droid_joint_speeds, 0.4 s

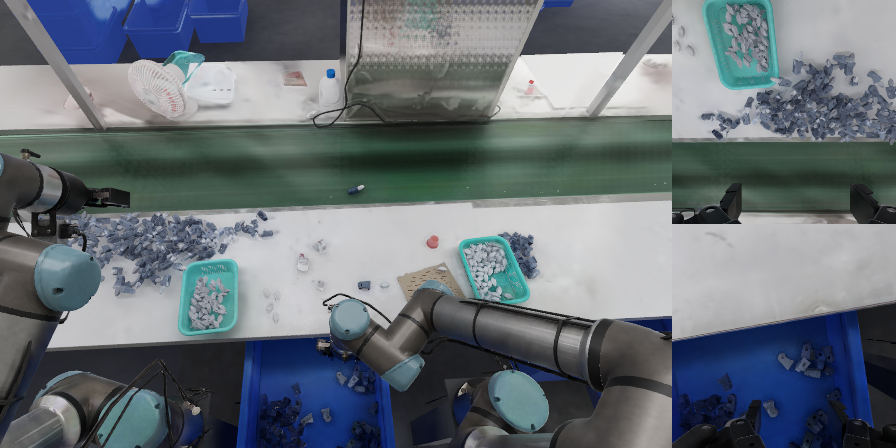R joints 137 -94 140 -135 -90 -123, 140 -45 53, 0 0 -100, -18 -98 0, 58. L joints 72 -125 111 -104 -82 -15, 381 440 428, 48 -1 -88, 2 100 -1, 87. Camera -93 -2 1047, 54 -4 -84, -5 -100 1

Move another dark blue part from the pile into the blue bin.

[-0.08, 0.01, -0.02, 0.01, 0.00, -0.02, 0.35, 0.00, 0.00, 0.00, 0.00, 0.00, 0.00, 0.00]
